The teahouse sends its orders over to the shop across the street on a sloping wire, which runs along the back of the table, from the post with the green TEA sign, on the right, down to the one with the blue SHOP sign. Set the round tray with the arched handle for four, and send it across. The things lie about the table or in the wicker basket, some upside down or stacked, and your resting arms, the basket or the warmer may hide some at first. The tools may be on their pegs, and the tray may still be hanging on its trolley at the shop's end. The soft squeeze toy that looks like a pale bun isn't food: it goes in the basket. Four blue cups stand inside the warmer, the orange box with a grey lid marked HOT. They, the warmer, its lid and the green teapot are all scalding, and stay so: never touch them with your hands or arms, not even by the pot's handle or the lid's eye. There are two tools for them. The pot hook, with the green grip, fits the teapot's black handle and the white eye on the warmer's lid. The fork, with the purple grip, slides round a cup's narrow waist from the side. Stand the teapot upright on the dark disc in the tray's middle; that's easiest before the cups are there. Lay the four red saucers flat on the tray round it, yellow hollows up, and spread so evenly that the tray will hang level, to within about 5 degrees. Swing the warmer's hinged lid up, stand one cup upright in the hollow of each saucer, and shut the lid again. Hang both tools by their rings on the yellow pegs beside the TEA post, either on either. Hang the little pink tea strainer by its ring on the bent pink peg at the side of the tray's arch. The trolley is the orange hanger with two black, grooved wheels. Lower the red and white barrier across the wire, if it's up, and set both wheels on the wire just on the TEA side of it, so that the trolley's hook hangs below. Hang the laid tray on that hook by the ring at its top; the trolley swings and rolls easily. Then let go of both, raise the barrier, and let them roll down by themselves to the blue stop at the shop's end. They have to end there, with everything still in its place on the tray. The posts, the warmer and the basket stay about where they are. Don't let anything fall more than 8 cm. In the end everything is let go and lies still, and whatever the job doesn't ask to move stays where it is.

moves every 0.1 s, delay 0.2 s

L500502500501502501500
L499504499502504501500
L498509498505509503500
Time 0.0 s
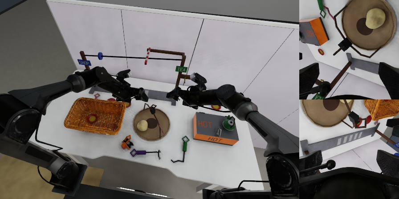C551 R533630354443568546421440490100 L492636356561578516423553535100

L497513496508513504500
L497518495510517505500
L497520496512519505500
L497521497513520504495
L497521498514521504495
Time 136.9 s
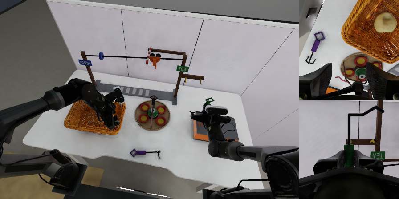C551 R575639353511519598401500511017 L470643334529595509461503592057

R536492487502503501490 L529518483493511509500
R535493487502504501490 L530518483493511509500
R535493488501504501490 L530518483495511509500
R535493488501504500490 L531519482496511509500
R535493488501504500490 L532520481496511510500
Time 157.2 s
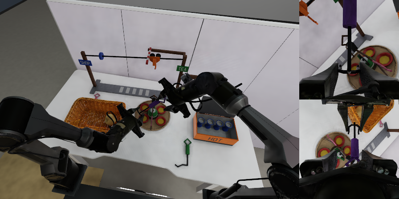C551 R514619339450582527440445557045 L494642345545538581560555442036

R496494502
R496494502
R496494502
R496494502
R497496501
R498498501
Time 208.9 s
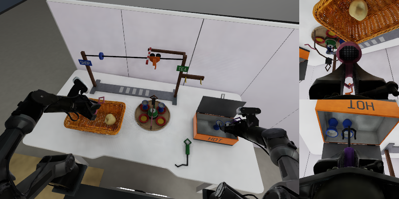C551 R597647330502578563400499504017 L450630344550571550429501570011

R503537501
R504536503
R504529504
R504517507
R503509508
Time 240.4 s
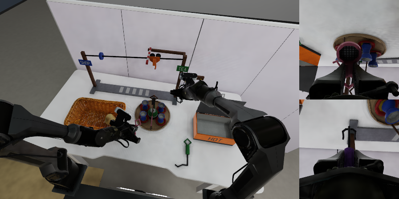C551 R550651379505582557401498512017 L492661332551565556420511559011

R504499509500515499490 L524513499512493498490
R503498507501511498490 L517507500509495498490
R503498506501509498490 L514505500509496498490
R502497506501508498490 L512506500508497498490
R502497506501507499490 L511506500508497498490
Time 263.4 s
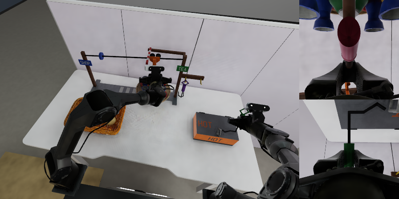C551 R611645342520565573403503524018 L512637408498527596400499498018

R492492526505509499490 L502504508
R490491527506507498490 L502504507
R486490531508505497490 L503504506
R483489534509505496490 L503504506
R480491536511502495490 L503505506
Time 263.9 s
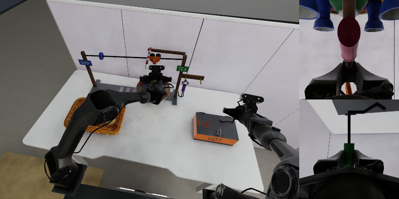C551 R607641354531558575407505535018 L512639411498527596400499498018

R477493536511500494490 L502506505
R476494534510499495490 L502505505
R472499532509497495490 L502505504
R470505530509495495490 L502505503
R469508528509494496490 L503504503
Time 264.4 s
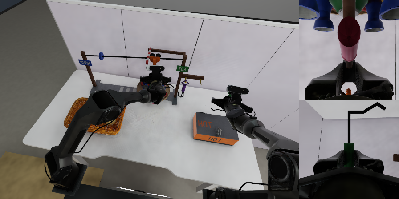C551 R598639367535546582407508536018 L512642412498528596400498498018

R466511526508492496490 L503503502
R465513525508491496490 L502504502
R466513523508491496490 L502504502
R474508518506493497490 L502504502
R477506515506493498490 L502504501
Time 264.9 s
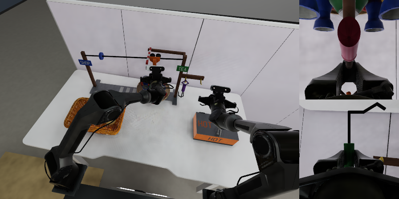C551 R586645375530537588405510528018 L512642412498527596400499498018

R480505514506494499490 L502505501
R480506513505494499490 L502505501
R482505511504494499490 L502505501
R484503509504495500490 L502504500
R487502507503495500490 L501504500
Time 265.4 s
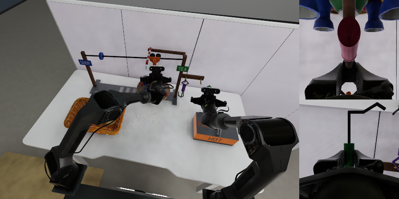C551 R580649380525531592403511522018 L512642413498527596400499498018

R488502507503496500490 L501504500
R488502507503496500490 L501504499
R487502507503496500490 L501504499
R487502507503496500490 L501504499
R490501505502496500490 L501503499
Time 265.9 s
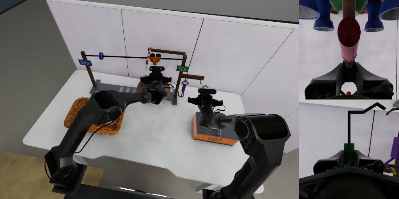C551 R576650382521528594402511519018 L513642413498527596400500498018

R493500503501497500490 L501503499
R494500502 L500503499
R495500502 L500503500
R496500502 L500503500
R496500502 L501503499
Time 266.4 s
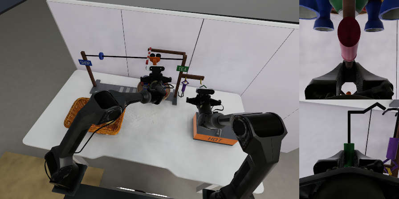C551 R575650383519528594402511517018 L513642413498527596400500498018

R496500502 L501503499
R497500501 L500503500
L500502500
L500502500
L501502499
hold
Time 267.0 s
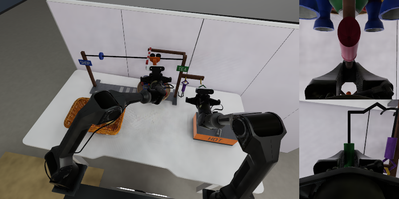C551 R574650383518527594402511516018 L513642413498527596400500498018

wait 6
R500500502 L500501500500499500515
R500500503 L499501500500499500515
R500501508 L499501500500499500512
R501502511500499500490
R501503514 L499498497
R502504515 L499497494
R504507514 L498494485500499500507
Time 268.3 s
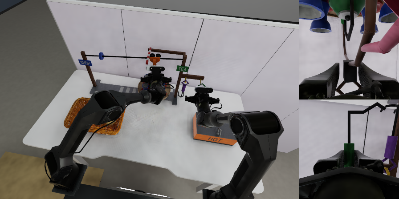C551 R573650388517526595402510515018 L513642413498527596400500498032

R505508514498499500490 L498491476500500500507
R505510511 L493482468503501500500
R504511508 L489475465505502499500
R503510504 L483469468509504499483
R503507502 L480465471511506500483
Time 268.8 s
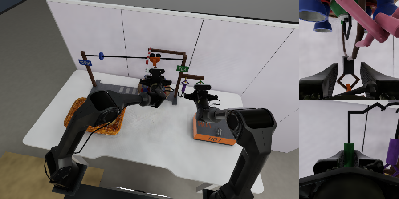C551 R573652393516526595401511513018 L511640404500527596400498500039

R504504501 L481469477510506500493
R504503500 L480468479510507499487
R503503500 L479467478511508498487
R503503500499501500525 L481471481510507497492
R503503500499501500525 L484476487508505497500
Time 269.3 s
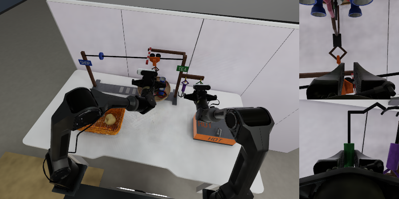C551 R573654393515526595401511513020 L503627393511514598401498512008

R503503499499501500519 L490485493505502498500
R503502499 L494491497503500499500
R501501496 L494494499
R500500492 L494495499
R499497482498501501500 L494494499
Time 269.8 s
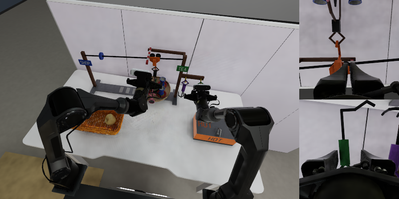C551 R574654393516527595401510513041 L501623391516510598401499516005

R498492473497501501500 L495494500
R499484466495502501506 L496495500
R498482461492502501506 L498498500
R498486467492501501500
R500486467491500503507
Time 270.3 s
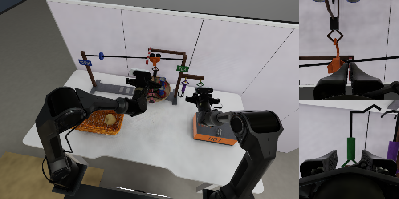C551 R575650382519533593402510516047 L500622390515509599401499515005

R501486467490500504507
R501486467490500505500
R501492476493500503500
R501494480494499504505
R501494482495499504505
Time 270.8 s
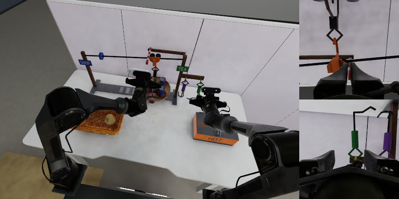C551 R575644372517543589402507516053 L500622390515509599401499515005

R501494482496499504500
R501495484496499503500
R501497486497499502500
R500497489497499502500
R500498489498499502500
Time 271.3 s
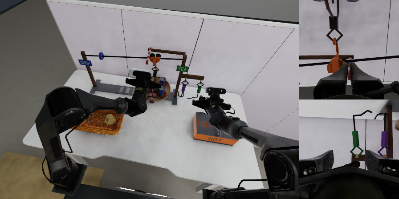C551 R576641366515547587401503515058 L500622390515509599401499515005

R500497489498499502500
R500497489498499503500
R500497491
R499499493
R499501495
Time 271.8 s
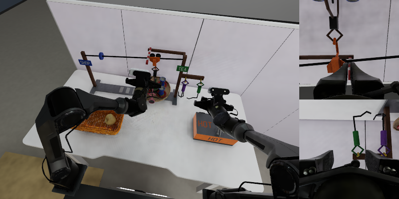C551 R577640363513549586401500515058 L500622390515509599401499515005

R499501496
R499501496
R498501496
R499501497
R499500498
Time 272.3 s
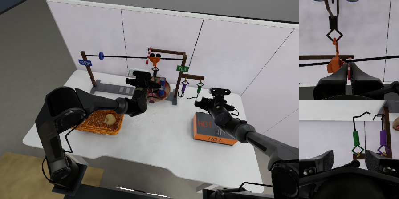C551 R577640363512550586401500515058 L500622390515509599401499515005

hold
hold
hold
hold
L500499504
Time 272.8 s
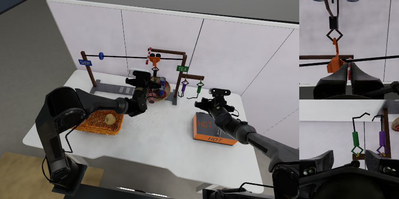C551 R576640362512550586401500514058 L500622391514508599401499514005

L501499509
L503497518500499500500
L506496526500498500500
L507492524
L506488520
L505482513
L504477508
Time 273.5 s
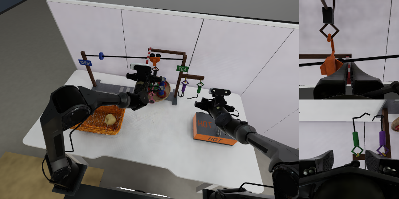C551 R576640362512550586401500514058 L500618399512507599401500512005

L503473507
L503468507499502500500
L503468510
L503469512500503499500
L504474514
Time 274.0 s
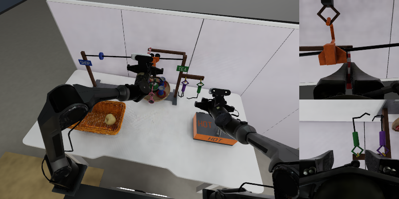C551 R576640362512550586401500514058 L501609403512508599401499512005

L504477514
L504481513
L505487512
L505493510
L505497508
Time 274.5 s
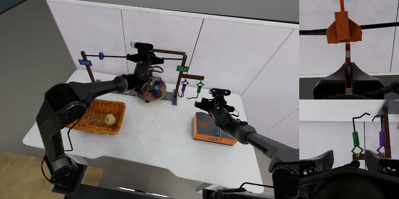C551 R576640362512550586401500514058 L502600408513507599401500513005

L505501501
L504504496498501500500
L504507485498499500500
L503510474497498500500
L506511463497498500511
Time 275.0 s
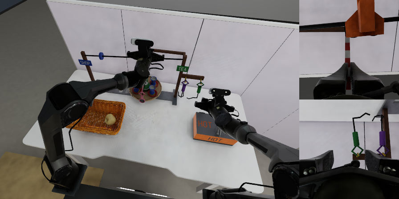C551 R576640362512550586401500514058 L501600409512508599401499512005

L510510458496500499511
L510509462496501498505
L513511463495502498515
L516513463495503499515
L519514461494504499507
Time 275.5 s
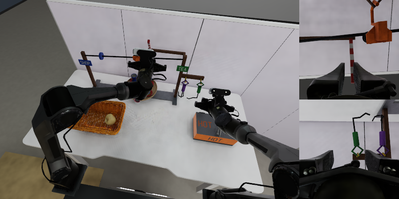C551 R576640362512550586401500514058 L504605395511512599401499511023

L520515461494505500516
L520515462494506500516
L519515465494506500507
L514511473496504500500
L512508477496503500511
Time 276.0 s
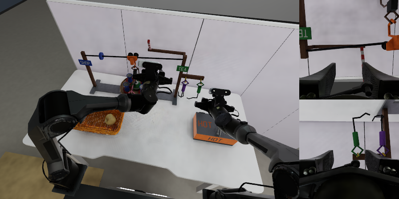C551 R576640362512550586401500514058 L512611379518520596402499518045

L510507480497503500511
L510507481497503500505
L509506483497503500500
L508505485498503500500
L506504488498502500500
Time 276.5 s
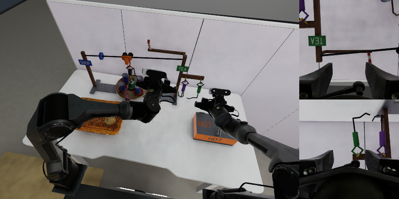C551 R576640362512550586401500514058 L515614373521523595402499521055

L506503489498502500505
L506503489498502499505
L506504488498502500500
L506503489
L504502491
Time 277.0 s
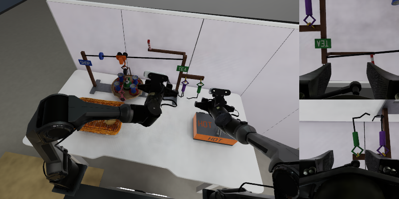C551 R576640362512550586401500514058 L517615370522524595403499523060

L503502494
L503501495
L503501496
L503501496
L503501496
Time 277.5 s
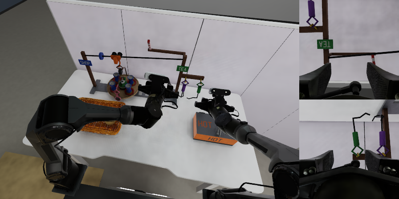C551 R576640362512550586401500514058 L517616369522524594403499523060

L503501496
L502500498
hold
hold
hold
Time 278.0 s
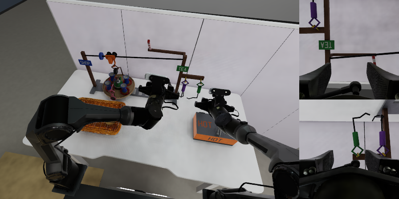C551 R576640362512550586401500514058 L518616368523525594403500524060

hold
hold
hold
hold
hold
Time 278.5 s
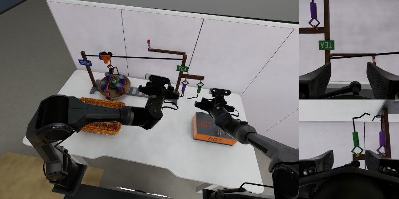C551 R576640362512550586401500514058 L518616368523525594403499524060

hold
hold
hold
hold
hold
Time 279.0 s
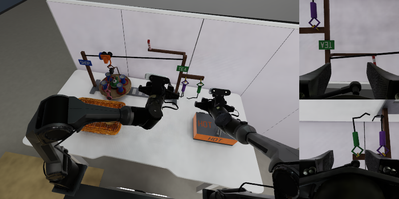C551 R576640362512550586401500514058 L518616368523525594403499524060

hold
hold
hold
hold
hold
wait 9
done
